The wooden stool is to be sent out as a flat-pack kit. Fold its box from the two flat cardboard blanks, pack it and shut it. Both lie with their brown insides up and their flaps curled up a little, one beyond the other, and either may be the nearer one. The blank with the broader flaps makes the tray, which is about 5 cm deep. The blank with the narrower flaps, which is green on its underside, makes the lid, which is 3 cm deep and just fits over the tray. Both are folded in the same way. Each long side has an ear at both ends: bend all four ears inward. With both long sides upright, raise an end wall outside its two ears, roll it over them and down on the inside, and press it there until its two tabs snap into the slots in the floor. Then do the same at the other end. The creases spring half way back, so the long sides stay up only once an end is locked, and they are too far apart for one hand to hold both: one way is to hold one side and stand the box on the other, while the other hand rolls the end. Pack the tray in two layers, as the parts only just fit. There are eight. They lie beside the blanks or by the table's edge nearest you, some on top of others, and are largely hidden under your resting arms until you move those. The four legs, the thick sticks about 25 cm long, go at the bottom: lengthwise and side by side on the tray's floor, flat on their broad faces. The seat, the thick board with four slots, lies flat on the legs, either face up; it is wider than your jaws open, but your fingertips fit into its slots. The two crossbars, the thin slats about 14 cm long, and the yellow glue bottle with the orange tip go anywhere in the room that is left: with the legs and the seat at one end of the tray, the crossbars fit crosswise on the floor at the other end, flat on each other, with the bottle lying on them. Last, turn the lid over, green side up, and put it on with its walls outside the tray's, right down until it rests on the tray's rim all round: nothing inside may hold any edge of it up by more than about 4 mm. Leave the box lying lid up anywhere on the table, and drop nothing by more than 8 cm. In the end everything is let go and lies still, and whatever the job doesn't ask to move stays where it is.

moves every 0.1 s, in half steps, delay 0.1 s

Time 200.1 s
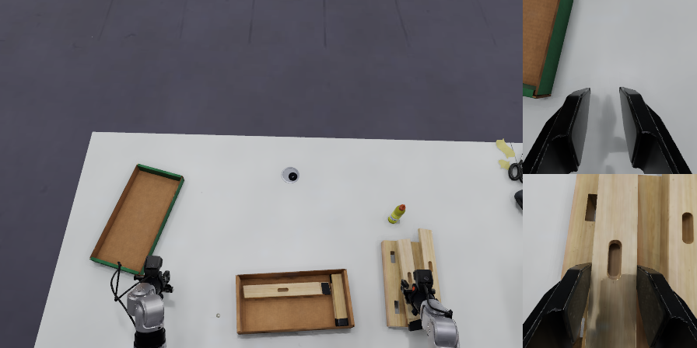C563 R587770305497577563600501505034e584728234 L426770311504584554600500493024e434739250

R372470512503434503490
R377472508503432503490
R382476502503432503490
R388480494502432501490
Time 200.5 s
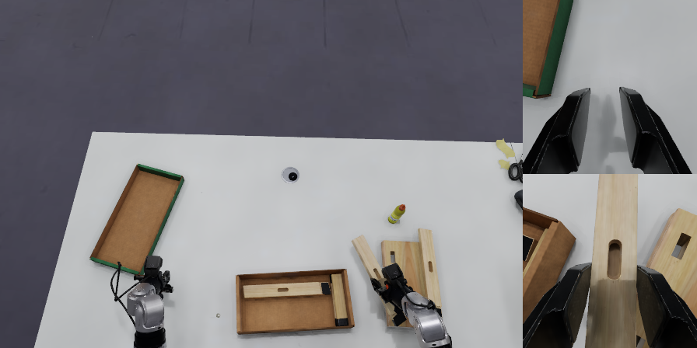C563 R565765306469576556589504545034e585724238 L426770311504584554600500493024e434739250

R388484488504432501490
R393488481504432499490
R395492474502434499490
R395496466501434498490
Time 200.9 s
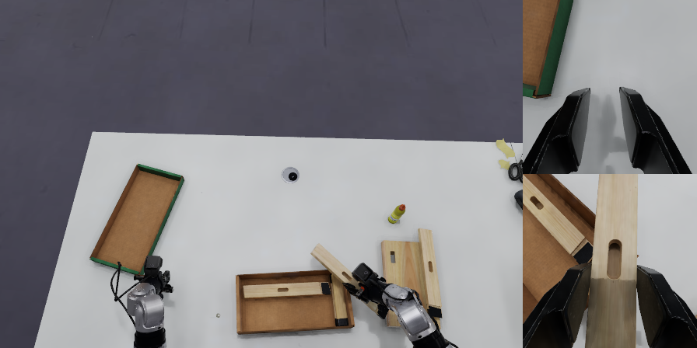C563 R544762303447575540563503577034e585723245 L426770311504584554600500493024e434739250

R393500460501434498490
R391506454503432495490
R390508450503432495490
R387514445502434493490
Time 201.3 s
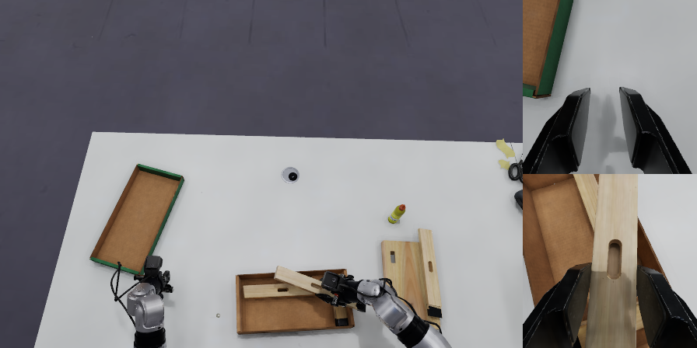C563 R524762296436575516526501597034e582725255 L426770311504584554600500493024e434739250

R386516443502434493490
R431514462502458493490
R477512484500482494490
R502506499
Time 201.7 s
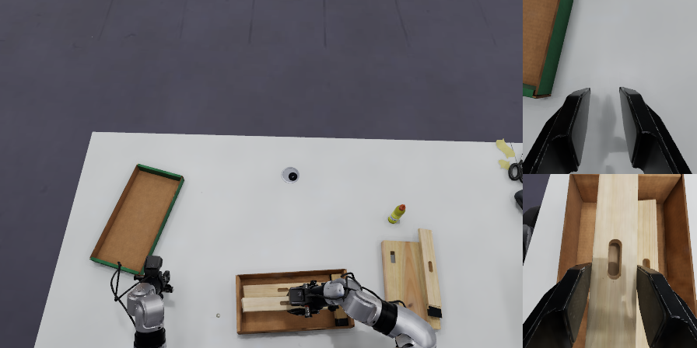C563 R510764288436577498497501600034e576728265 L426770311504584554600500493024e434739250

R499498504
R498496509
R498494509
R498496507
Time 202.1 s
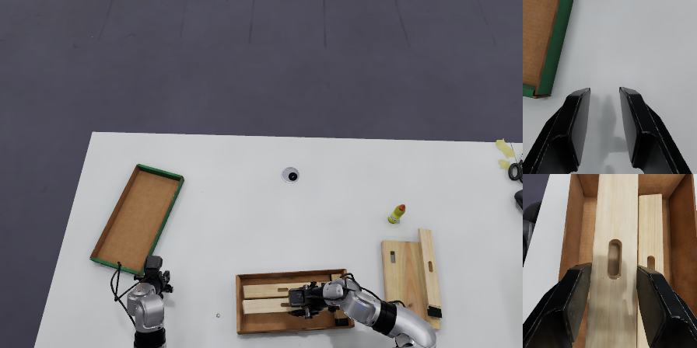C563 R510764288437577498497501600034e575728265 L426770311504584554600500493024e434739250

R499496502
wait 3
R504522505501500502490
R506546507499500504490
R495554504
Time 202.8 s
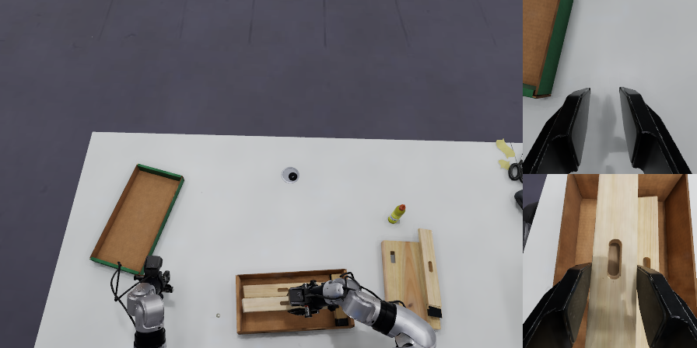C563 R510767289435576498497500600034e575729265 L426770311504584554600500493024e434739250

R479544498
R480544497
R496552501
R504540505
